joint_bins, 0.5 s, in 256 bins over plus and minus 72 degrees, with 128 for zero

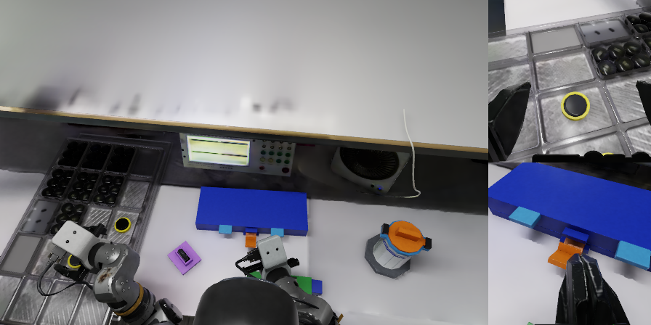R joints -15 -14 29 -44 41 64 -37, 278 -5 65, 80 37 -47, 43 -90 2, 0. L joints -31 14 53 -40 -42 86 73, 211 400 112, 23 85 -47, 96 -26 0, 81. Camera -23 10 820, 57 5 -82, 10 -99 1

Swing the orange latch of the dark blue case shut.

126 117 138 152 117 100 153 0 128 128 128 128 128 128 128 255
